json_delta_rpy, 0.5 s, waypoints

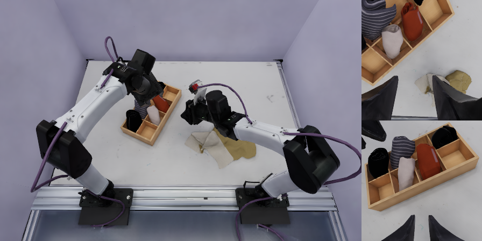R 311 -4 140, 55 71 -44, 67 -69 -27, 22. L 348 119 200, 47 -9 -88, 44 -84 32, 52. Camera -99 12 860, 46 0 -89, 0 -100 0

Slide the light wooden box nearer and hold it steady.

{"right": {"position": {"x": 37.3, "y": 57.0, "z": -17.5}, "rotation": {"roll": -1.7, "pitch": -13.1, "yaw": 12.4}}, "left": {"position": {"x": 30.9, "y": 34.2, "z": -22.8}, "rotation": {"roll": 8.5, "pitch": 7.2, "yaw": 15.3}, "grip": 0.59}}
